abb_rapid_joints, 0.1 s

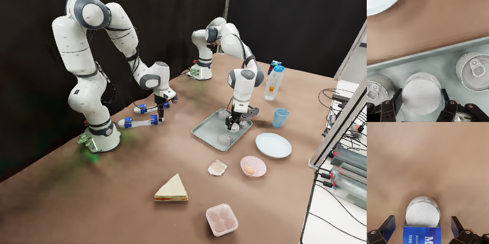R joints 36 -1 34 -161 6 156 17, 110 -202 43, -8 -9 -99, 73 -68 0, 88. L joints -42 59 -6 -60 6 115 -28, 533 -18 48, -5 3 -100, -35 -94 -1, 63. Camera 807 -897 801, -46 62 -64, 81 59 0
T_ROB_R: MoveAbsJ [35.9,-0.6,34.2,-161.3,5.6,155.6,16.7], vmax, fine, tool0;
T_ROB_R: g_MoveTo 87.6;
T_ROB_L: MoveAbsJ [-42.5,58.8,-6.1,-59.9,5.8,115.1,-27.7], vmax, fine, tool0;
T_ROB_L: g_MoveTo 63.1;

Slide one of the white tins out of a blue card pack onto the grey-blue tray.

T_ROB_R: MoveAbsJ [35.4,4.5,32.9,-159.8,0.0,157.5,21.0], vmax, fine, tool0;
T_ROB_L: MoveAbsJ [-42.6,61.5,-6.0,-57.4,5.9,116.2,-27.5], vmax, fine, tool0;
T_ROB_L: g_MoveTo 23.0;
